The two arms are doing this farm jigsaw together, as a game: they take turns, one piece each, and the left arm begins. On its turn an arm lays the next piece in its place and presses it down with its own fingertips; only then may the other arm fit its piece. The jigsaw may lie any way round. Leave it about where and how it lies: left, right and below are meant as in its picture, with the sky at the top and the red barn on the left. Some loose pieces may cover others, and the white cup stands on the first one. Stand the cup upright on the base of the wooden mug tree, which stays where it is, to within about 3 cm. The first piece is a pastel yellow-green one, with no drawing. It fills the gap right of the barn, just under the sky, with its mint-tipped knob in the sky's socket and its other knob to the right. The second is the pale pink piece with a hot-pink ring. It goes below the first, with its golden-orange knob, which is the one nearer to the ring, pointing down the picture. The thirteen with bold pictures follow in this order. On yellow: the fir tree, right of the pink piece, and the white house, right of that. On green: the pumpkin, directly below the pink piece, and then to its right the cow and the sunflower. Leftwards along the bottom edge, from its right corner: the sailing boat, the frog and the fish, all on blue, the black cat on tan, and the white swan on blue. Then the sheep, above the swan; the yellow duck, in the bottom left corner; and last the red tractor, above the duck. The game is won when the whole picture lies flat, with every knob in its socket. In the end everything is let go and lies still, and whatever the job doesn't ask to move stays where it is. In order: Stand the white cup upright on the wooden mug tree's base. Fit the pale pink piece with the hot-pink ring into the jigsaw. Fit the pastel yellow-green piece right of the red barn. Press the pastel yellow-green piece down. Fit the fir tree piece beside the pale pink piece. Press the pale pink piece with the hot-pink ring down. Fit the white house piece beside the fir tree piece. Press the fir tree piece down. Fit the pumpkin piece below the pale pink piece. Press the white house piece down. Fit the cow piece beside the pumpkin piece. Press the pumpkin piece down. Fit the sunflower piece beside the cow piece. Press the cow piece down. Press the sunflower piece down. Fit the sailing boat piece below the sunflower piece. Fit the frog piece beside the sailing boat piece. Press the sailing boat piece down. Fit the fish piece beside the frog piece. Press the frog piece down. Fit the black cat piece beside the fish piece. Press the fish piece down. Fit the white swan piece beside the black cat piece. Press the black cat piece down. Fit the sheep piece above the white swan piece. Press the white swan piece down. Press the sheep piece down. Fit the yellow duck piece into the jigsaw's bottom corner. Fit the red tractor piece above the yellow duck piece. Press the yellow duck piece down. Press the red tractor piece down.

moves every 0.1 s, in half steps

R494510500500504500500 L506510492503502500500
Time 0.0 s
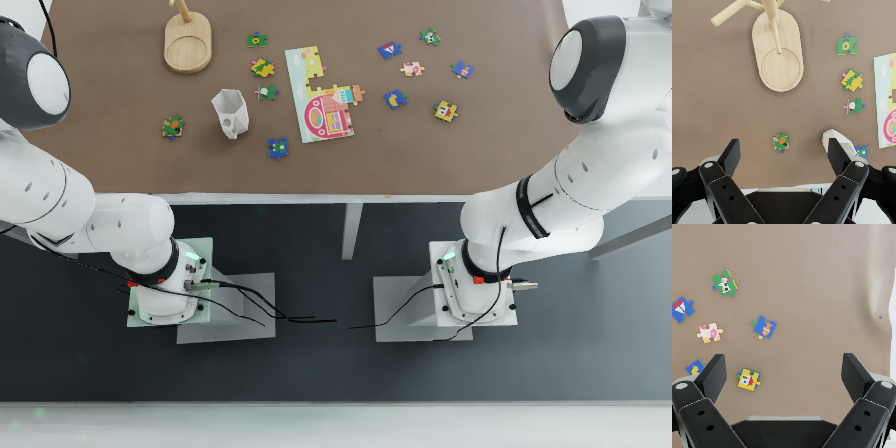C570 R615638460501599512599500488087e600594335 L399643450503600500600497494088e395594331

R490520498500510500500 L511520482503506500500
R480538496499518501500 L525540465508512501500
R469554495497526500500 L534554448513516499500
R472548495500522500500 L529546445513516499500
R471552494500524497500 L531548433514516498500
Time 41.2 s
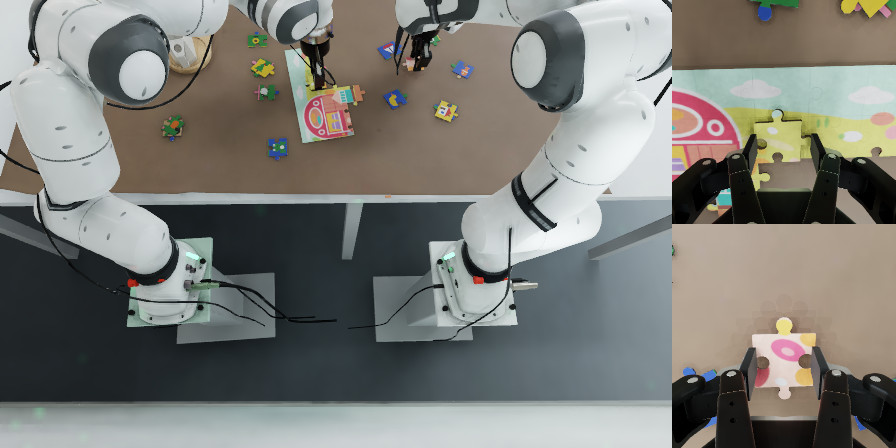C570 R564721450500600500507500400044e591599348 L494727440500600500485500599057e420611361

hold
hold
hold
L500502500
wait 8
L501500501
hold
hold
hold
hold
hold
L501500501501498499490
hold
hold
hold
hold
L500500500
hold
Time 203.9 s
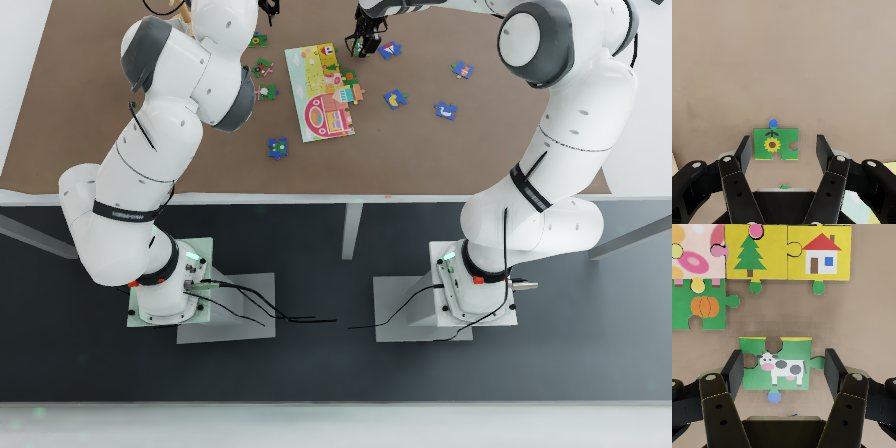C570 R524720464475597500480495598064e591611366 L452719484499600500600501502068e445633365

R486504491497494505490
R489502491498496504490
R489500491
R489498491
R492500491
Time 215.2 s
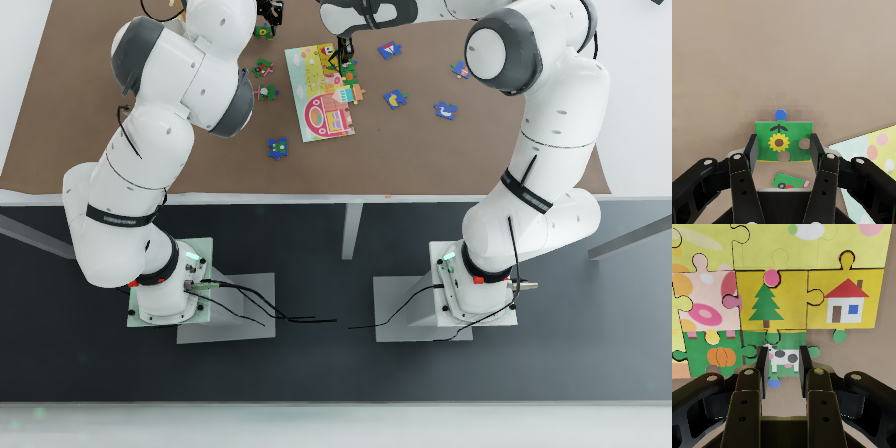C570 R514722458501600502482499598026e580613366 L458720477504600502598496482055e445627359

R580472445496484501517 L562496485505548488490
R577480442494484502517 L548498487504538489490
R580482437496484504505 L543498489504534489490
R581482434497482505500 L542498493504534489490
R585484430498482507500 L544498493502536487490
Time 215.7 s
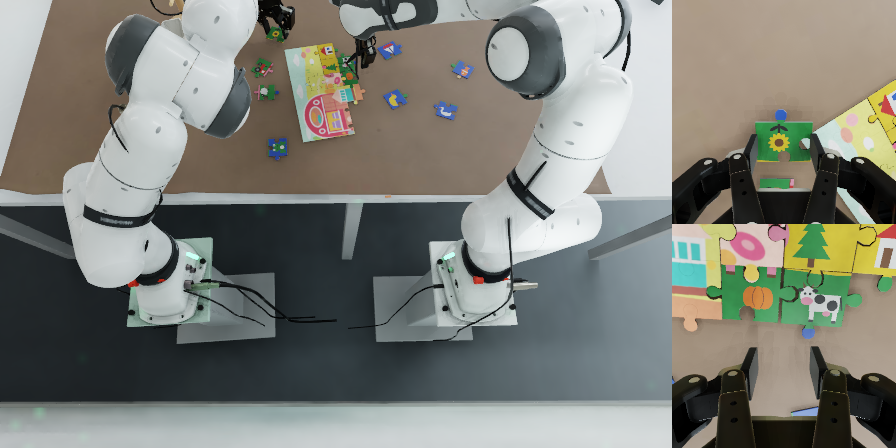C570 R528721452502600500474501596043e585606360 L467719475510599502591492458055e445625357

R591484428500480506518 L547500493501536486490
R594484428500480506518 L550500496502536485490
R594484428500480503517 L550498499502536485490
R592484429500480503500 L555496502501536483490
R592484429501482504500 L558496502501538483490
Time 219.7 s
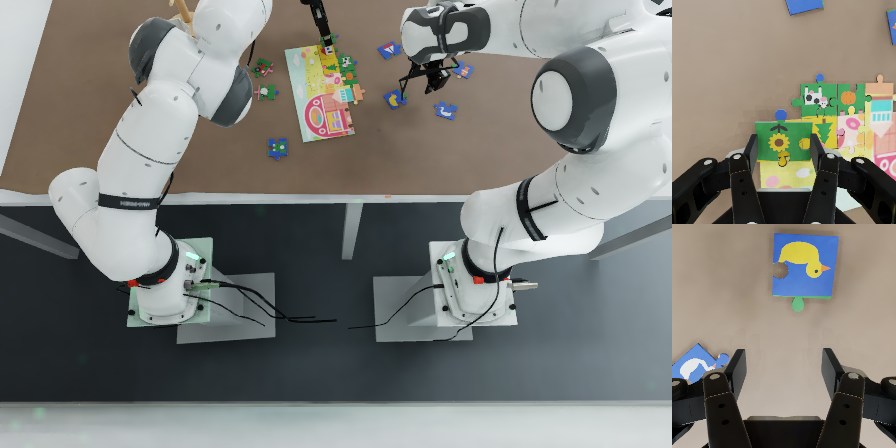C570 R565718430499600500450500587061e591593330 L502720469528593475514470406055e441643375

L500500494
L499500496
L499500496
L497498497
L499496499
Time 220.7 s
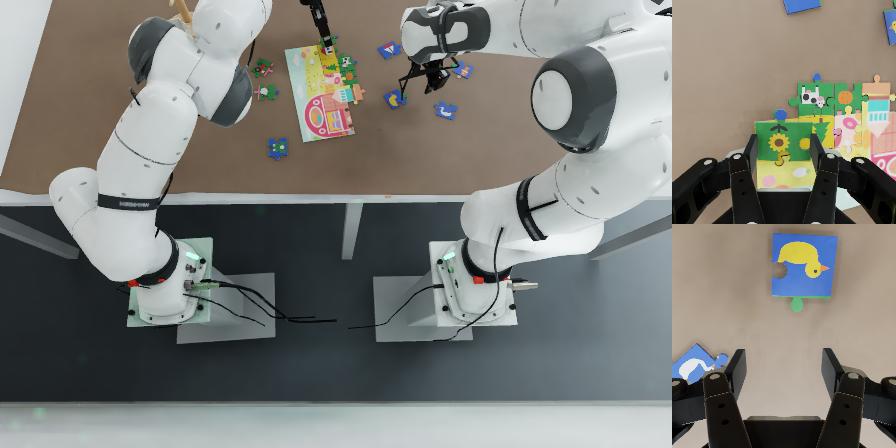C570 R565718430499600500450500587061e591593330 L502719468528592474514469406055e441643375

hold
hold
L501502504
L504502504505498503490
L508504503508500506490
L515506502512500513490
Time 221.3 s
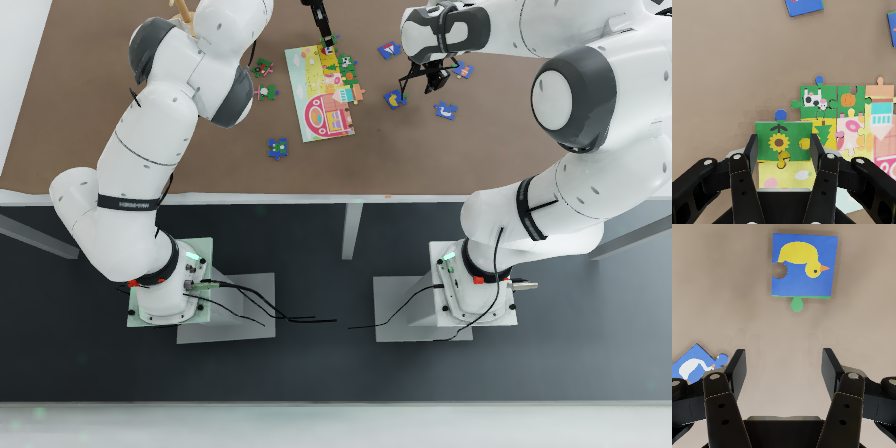C570 R565718430499600500450500587061e591593330 L504720469528593476515471405055e442642374

L518508500516500521490
L521510503522500528490
L524516506526500536490
L522520507527500537490
L521524511528502534490
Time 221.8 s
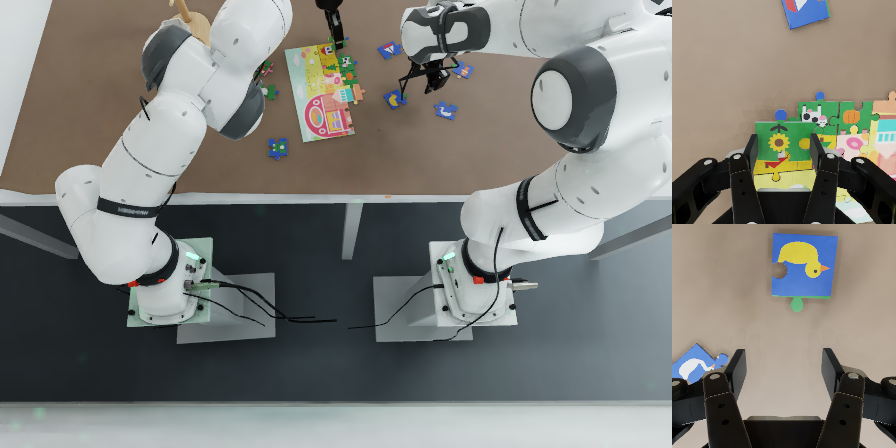C570 R565718430499600500450500587061e591593330 L510720467515598488519485403055e448642368

L515530516525502531490
L509532519522502528490
L499528520516500521490
L494528521512500516490
L490528522510500515490
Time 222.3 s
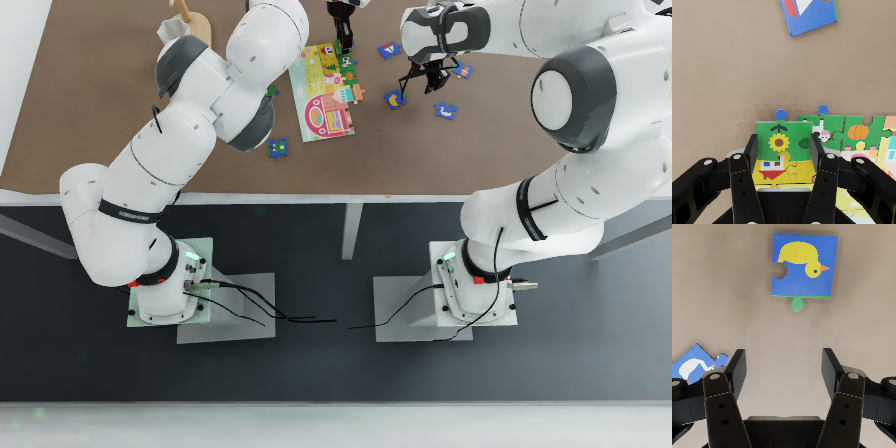C570 R565718430499600500450500587061e591593330 L513722467505600497519496402055e453644364

L490526522509502513490
L490524519508502512490
L493520517506502510490
L493518517505502512490
L493516517505502512490
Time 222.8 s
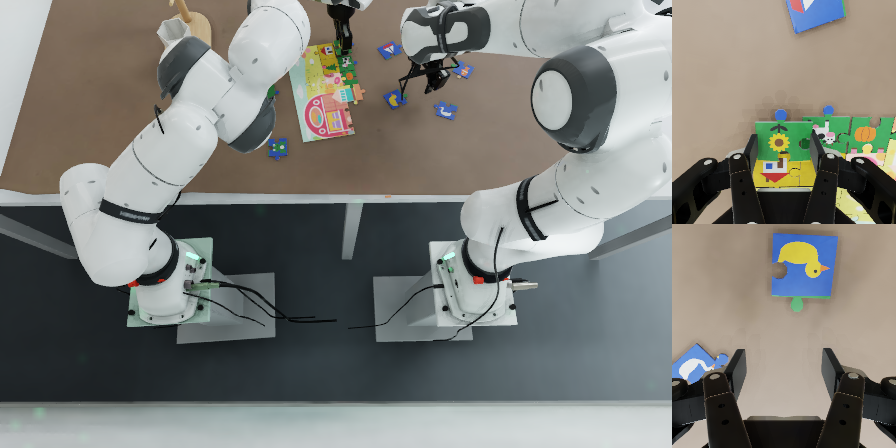C570 R565718430499600500450500587061e591593330 L513724468504600498520497402055e453645364

L493516517506502510490
L493516517506502510490
L493516517506502510490
L499514514505502509490
L503510513505502506490
L505504509
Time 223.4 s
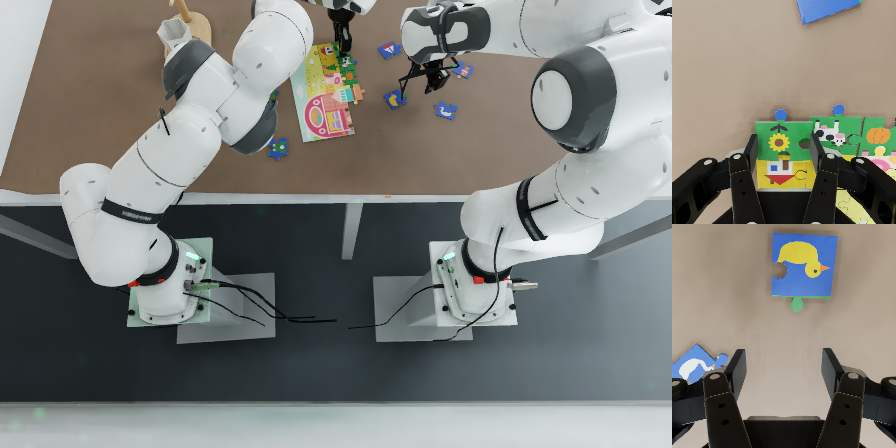C570 R565718430499600500451500587061e591593330 L512727469500600500519500402055e454647365

L502500506
L500498503
L499498501
hold
hold
L500500500
L500500500
L500500500
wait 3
L503502497
L503500497
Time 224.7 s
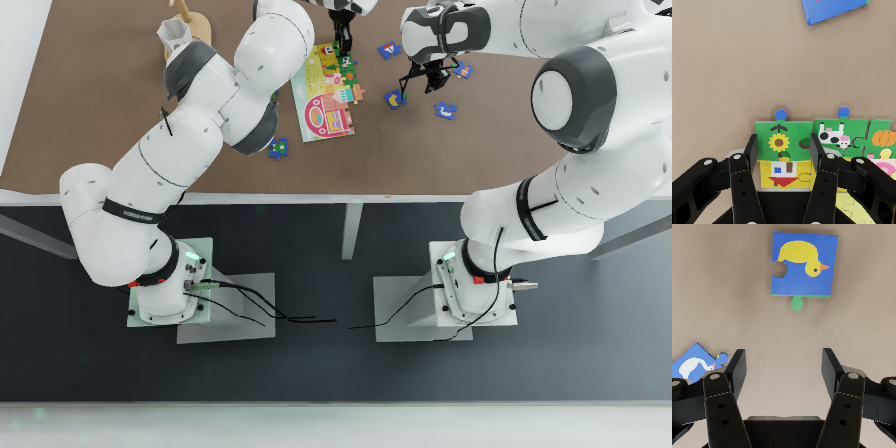C570 R566718430500600500451500587061e591593330 L512727470499600501519501402055e454648365

hold
hold
hold
hold
hold
hold
L500498497
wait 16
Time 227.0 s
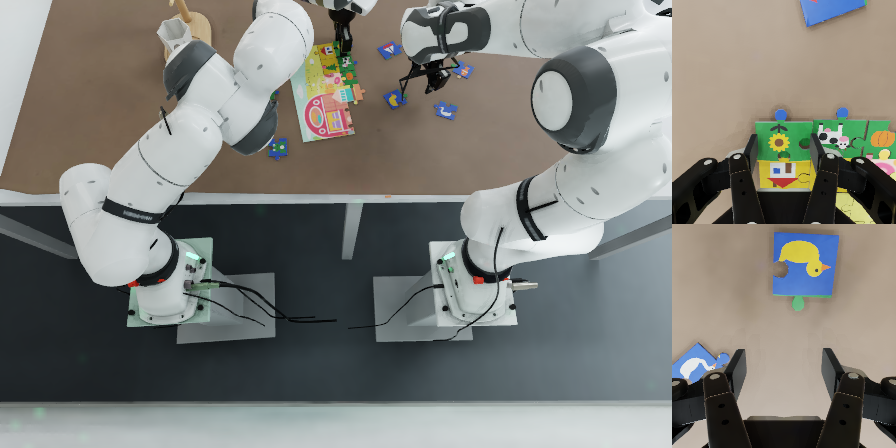C570 R566718430500600500451500587061e591593330 L512727470500600500519500402055e454648365

hold
hold
hold
L501500499500500500514
L501500499500500500509
L501500499500500500509
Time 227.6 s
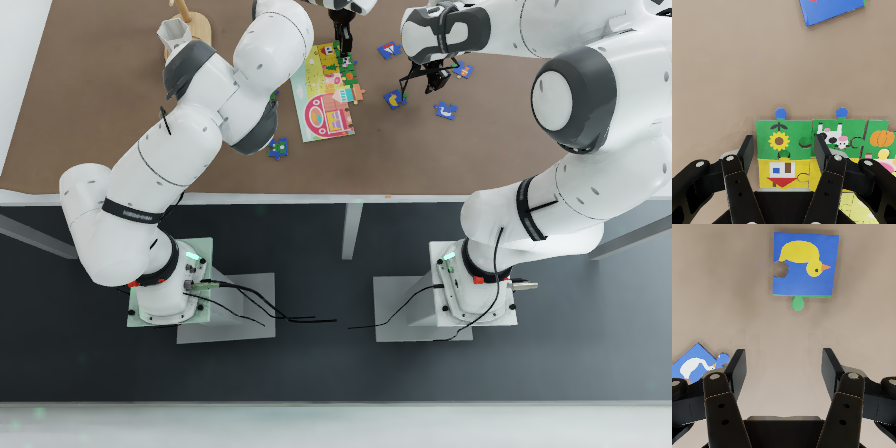C570 R566718430500600500451500587061e591593330 L512727470500600500519500402065e454648365

hold
hold
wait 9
L500490500
L500478500
L499476501500486500500
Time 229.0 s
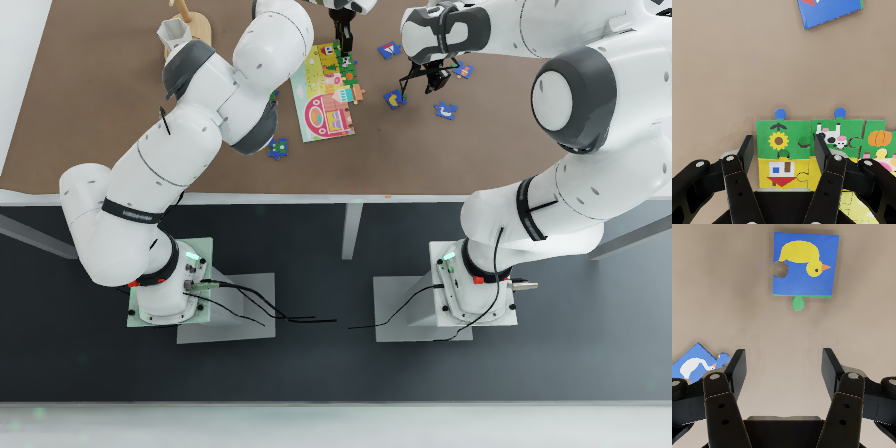C570 R566718430500600500451500587061e591593330 L512726470500600501519501402064e454648365

L497478500499472501500
L496488498499474501462
L497498497497482503462
L499504496497490503463
L499508496497494503479
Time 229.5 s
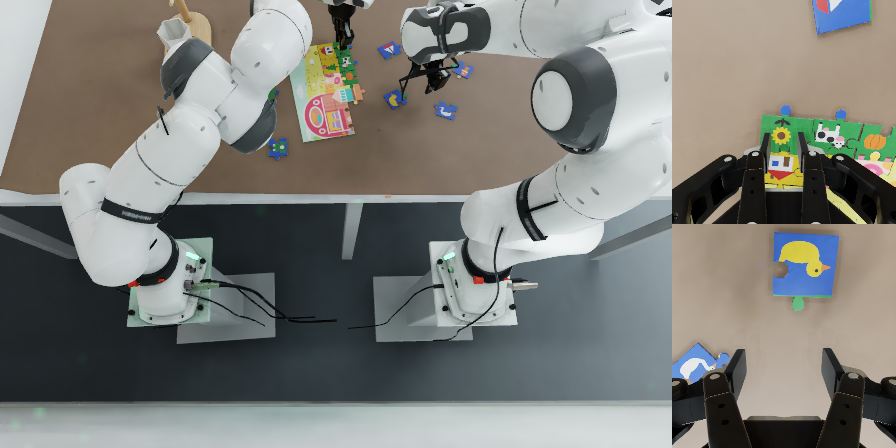C570 R566718430500600500450500587061e591593330 L512724470501600501529501404028e453647365

L499512496497494503500
L499514496
L500518497
L502520496
L503520497
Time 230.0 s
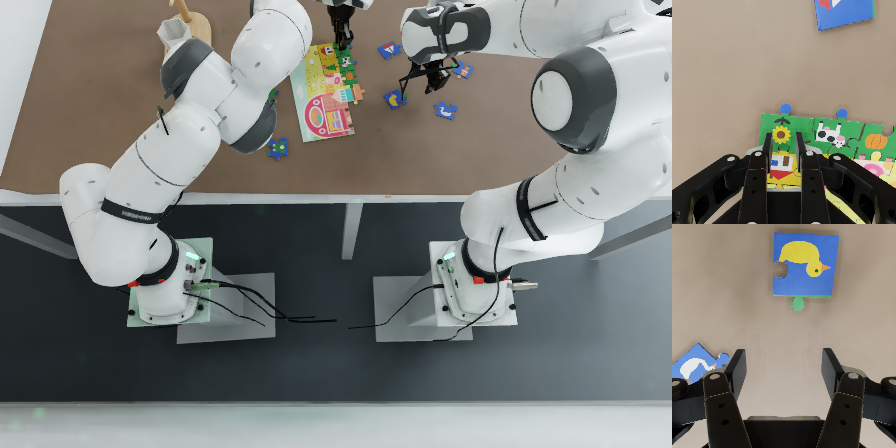C570 R566718430500600500450500587061e591593330 L511725470500600500529500404026e453647365

L504522499
L504522499
L506524500
L506524500
L504524502
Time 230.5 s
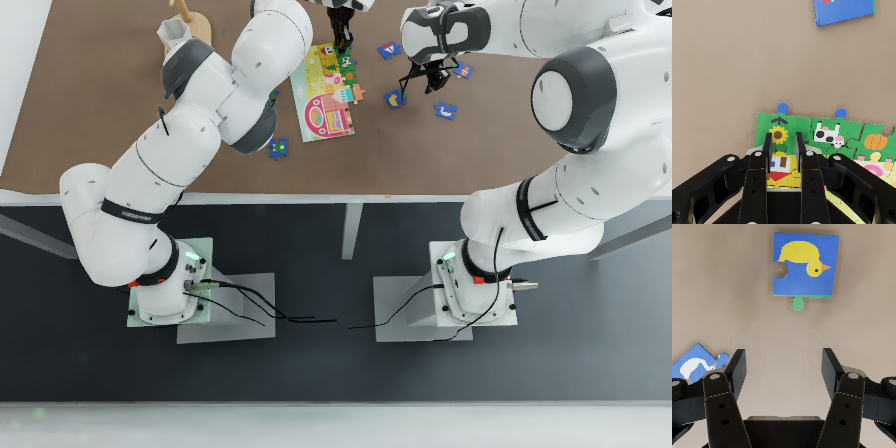C570 R566718430500600500450500587061e591593330 L511726469500600499530499404026e454647364

L504522502
L505522503
L505520503
L504520502
L504520502
L504520502
L504520502
L504520502
L504520502
L503520503
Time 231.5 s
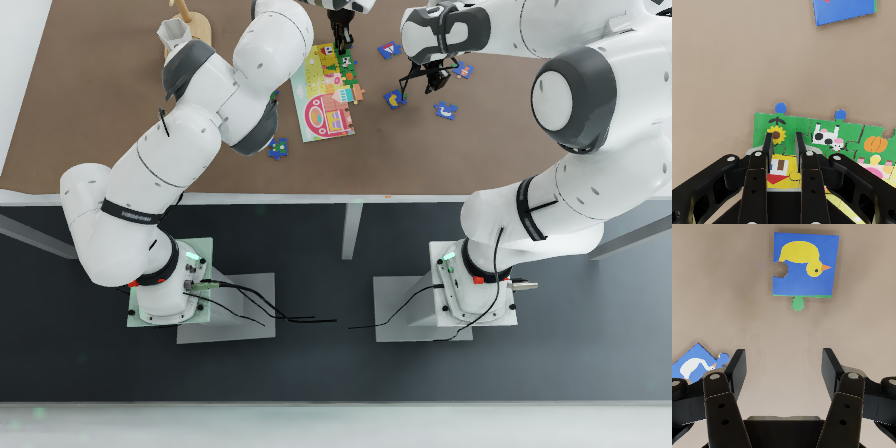C570 R566718430500600500450500587061e591593330 L511727468500600499530499405026e454647364

L501516504
L501516504
L501516504
L501516504
L501516504
L501516504
L501516504
L501516504
L501516504
L501516504
L502502506
L504486507
L505472509
L505460509
L495454494501502501500
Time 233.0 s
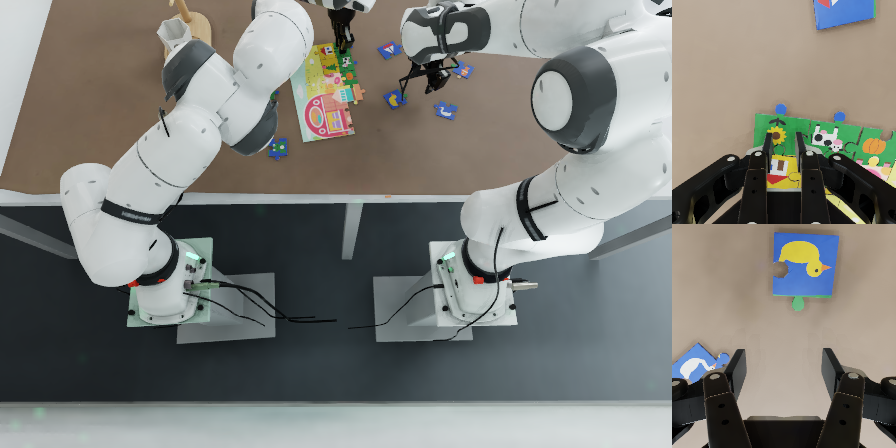C570 R566718430500600500451500587061e591593330 L512726469500600500531500405026e454646363

L483452478501504501500
L466456450499506501500
L452460425497510500500
L451464420497510500500
R495500507 L443468411496510498517
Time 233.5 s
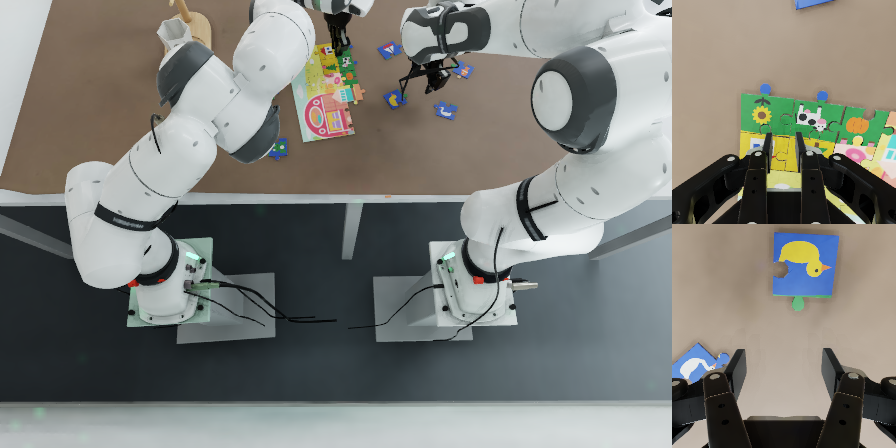C570 R566718430500600500451500587061e591593330 L508723462499600501530501405026e456638355

R492500515 L438472405497512500517
R489500523 L431474401497514500516
R489500523 L444476421497512500500
R482504537 L446478417497512500517e466422431
R476510551 L444478419497512500517e462424432
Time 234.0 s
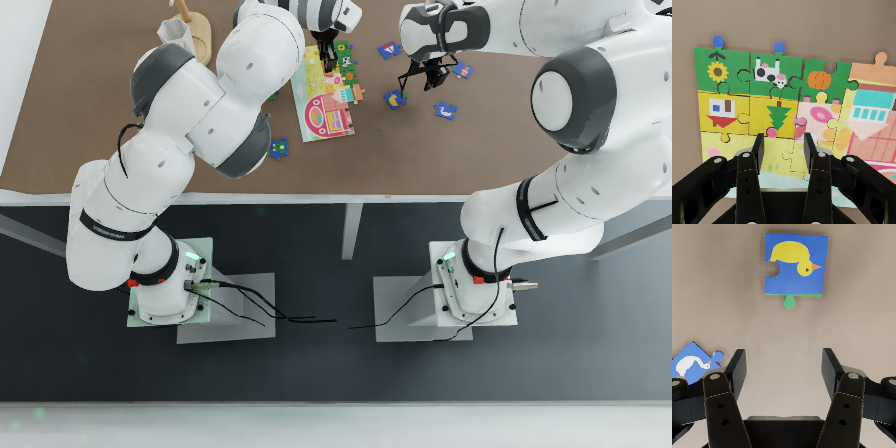C570 R565716432500600501451499587061e591593330 L500722449500600501527501404050e454625341

R469514565 L439480413499514501517
R472518556 L452480428497514500500
R466520567 L452482422497514500500
R461522577 L451482420497514500500
R455520591 L446480412497516500500
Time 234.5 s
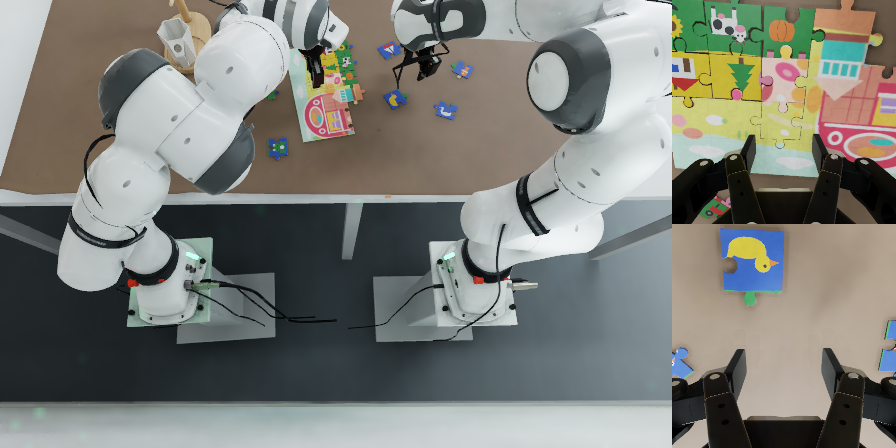C570 R560716441501600502451499587061e592595339 L491722437499600502524502403060e449616330

R461520574 L459482427496514498500
R461522577 L460482421495516497517
R464524580 L457484421495516497517
R461522588 L449484415497516497517
R467522572 L462484430496514496500
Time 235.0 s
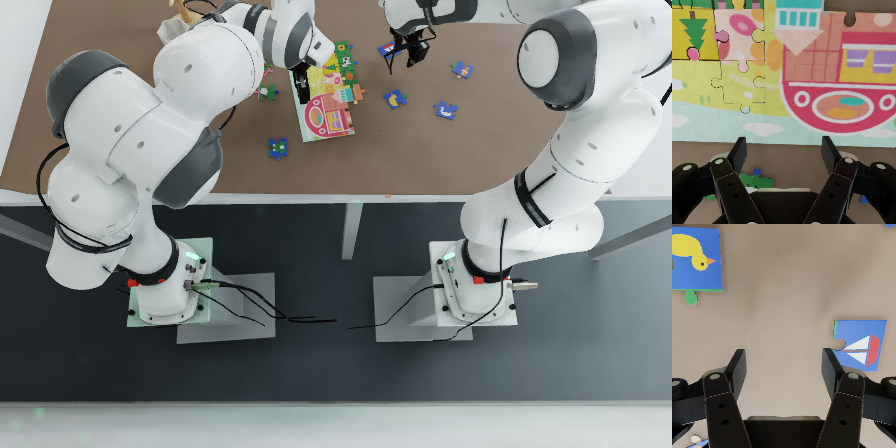C570 R554717453500600501451499587061e592600350 L482720424498600502519503402077e440607322

R467524569 L464488423496514496500
R469528567 L463492418495514497500e403448481
R469526570 L457492412495512497500
R474524558 L470494430495510497500
R477532552 L469500429495510497500
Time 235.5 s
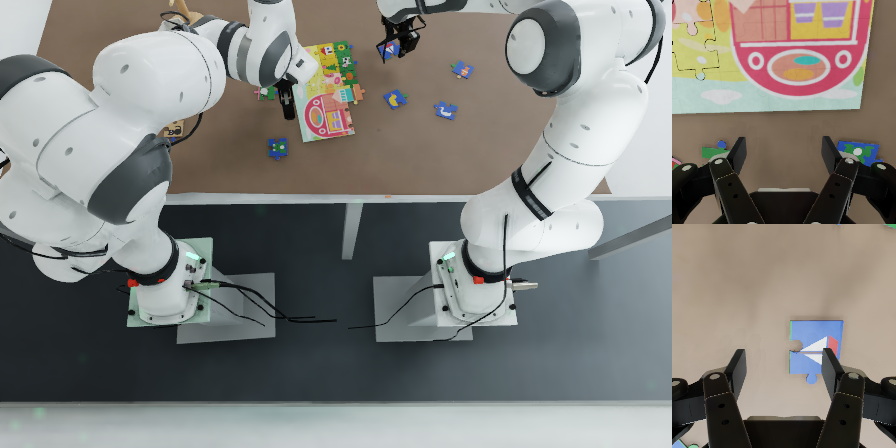C570 R549718462500600501450499587061e592605359 L475719411500600502515502401077e427600314

R481538548 L465502427496512498500
R483540544 L459502427497512500500
R486542536 L458502425499514501500
R490540528 L456498435503514503500
R493538522 L455494446505512506500
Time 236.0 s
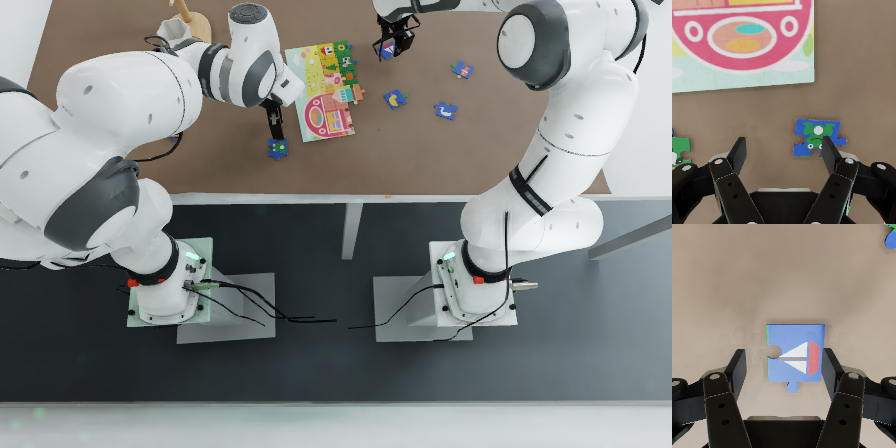C570 R547723466500600500450500587061e591609364 L469721397503600497511497401077e420598305

R495530518 L459488456507510507500
R495524518 L463486464507510507500
R496520517 L467486468505510506500
R496518517 L469488471502510506500
R496518517 L477490477500508506500
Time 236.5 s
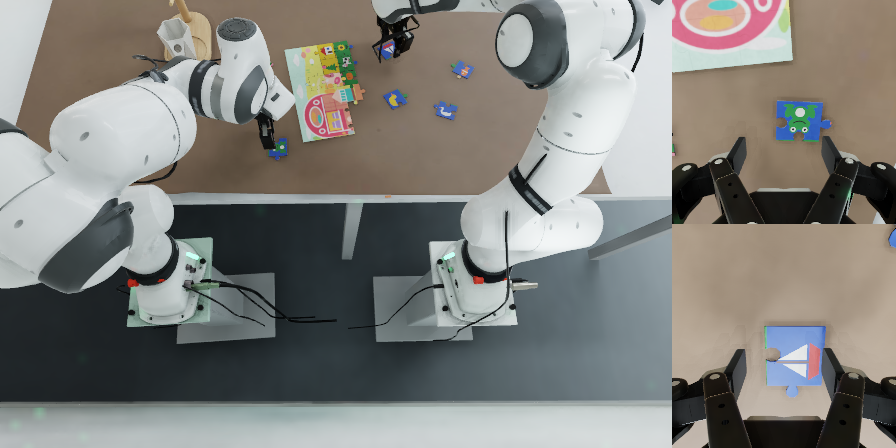C570 R547724466500600500451500587061e591610365 L464720391502600501509500400077e419600294

R496520517 L480490480500508506500
R495520515 L481490479498508504500
R495516512 L482490476498508504500
R495510510 L484490479498508504500
R497504505 L488490484500508506500
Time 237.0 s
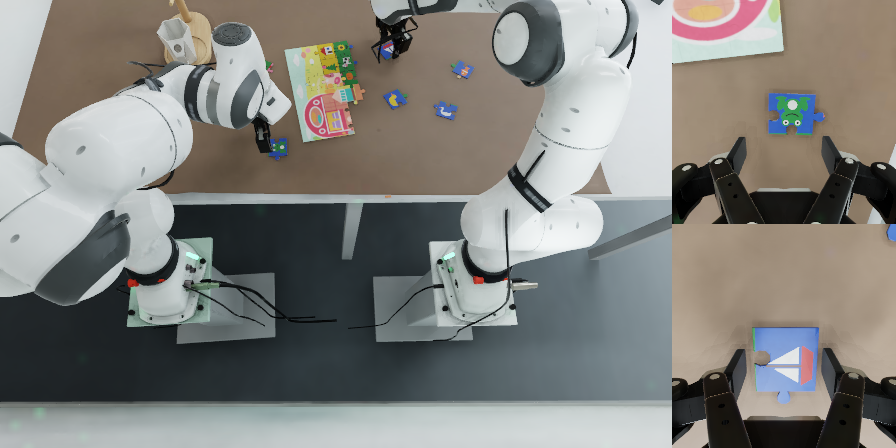C570 R547727468500600499451500587061e591612368 L462721389502600501508500400077e419601291

L489490488500506506500
L491490490500506506500
R500498497 L492490491498506504500
R502500496 L492490491498506504500e502506485
R502502496 L493492493498506504500
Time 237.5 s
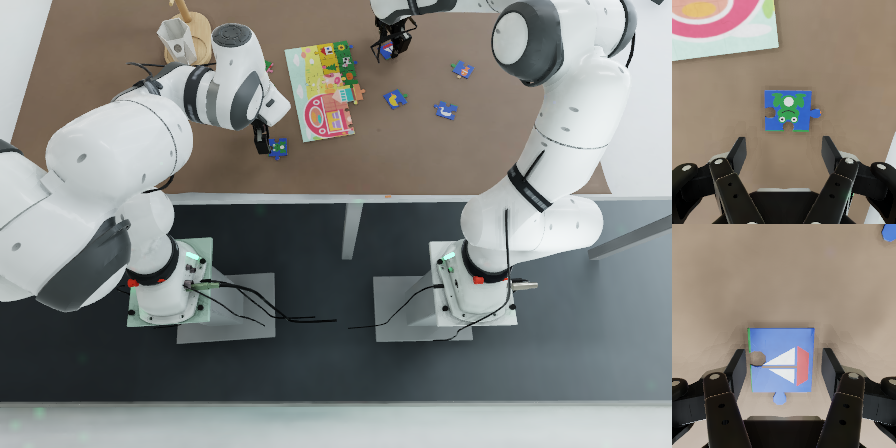C570 R547727469500600500451500587061e591612368 L462720388501600500507500400077e419601290

R502502496 L496492496
R503504495 L499496499
R503504495
R503504495
R503504495
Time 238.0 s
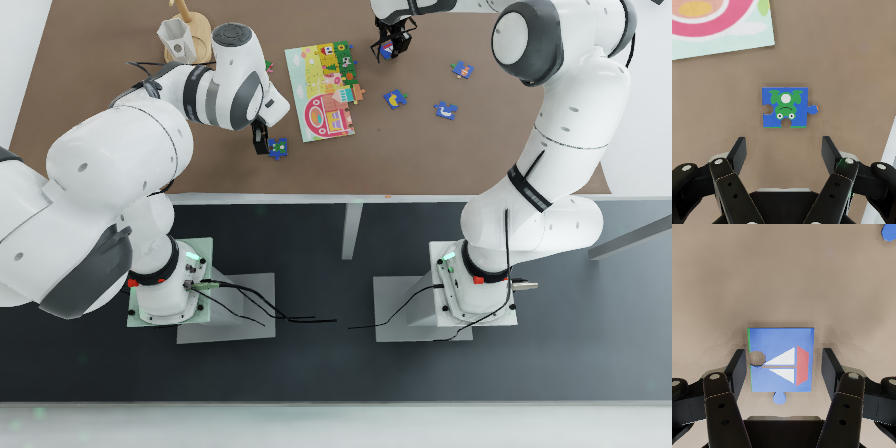C570 R547727469500600500451500587061e591612368 L461719387500600500505500400077e419602288

R503504495
R503504495
R503504495
R502502496
R502500496
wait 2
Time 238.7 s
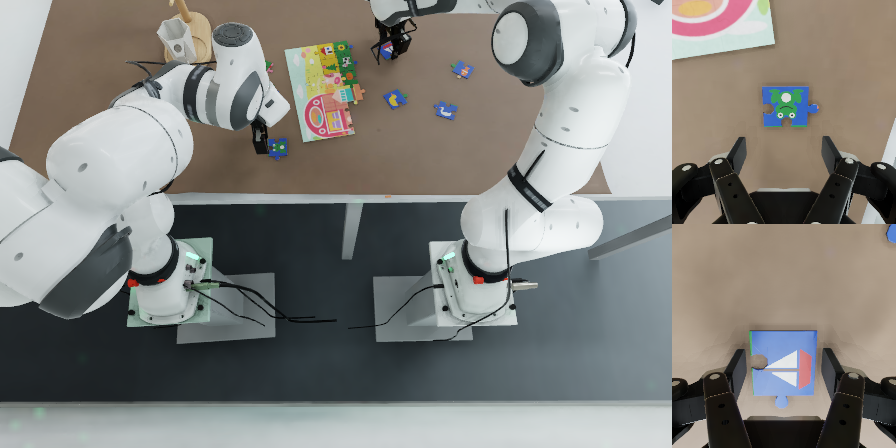C570 R547728468500600500450500587061e591612368 L461719387500600501504501400077e419602288

R501496499
R501496499
R501496499
R501496499
R501496499
R501496499
R501496499 Le477484523
Le458474540
L504502499e439464554
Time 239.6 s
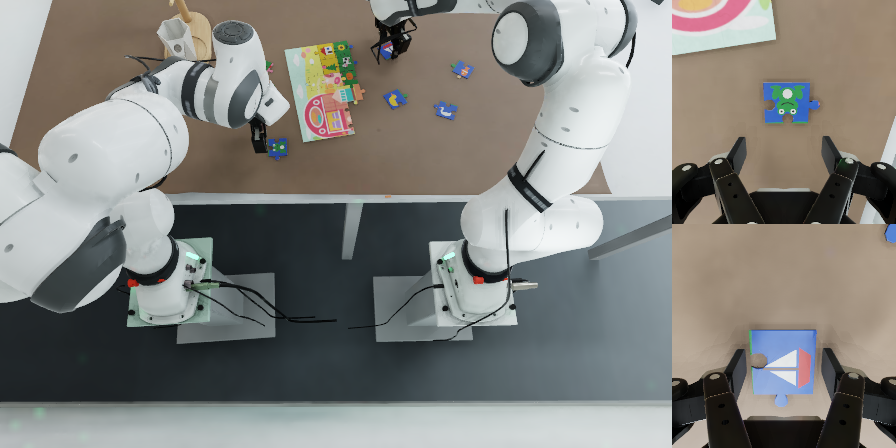C570 R547727468500600500451500587061e591612368 L460718388498600500505500400077e416600291

L510504499e427462565
L510510496e423464570
L503512497e425470569
L499508496e425478563
L496502498
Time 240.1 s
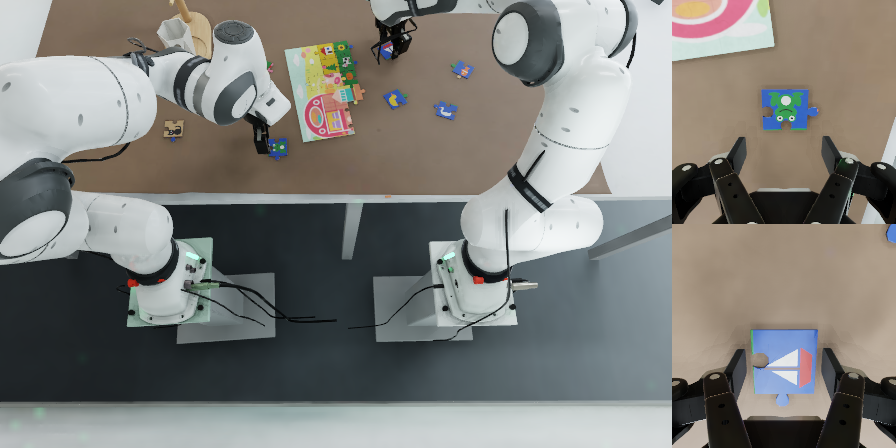C570 R547727468500600500451500587061e591612368 L462720387500600498505498400077e404594303

L497494500
L496490504
L493488507505500503500
L491488505
L493490504
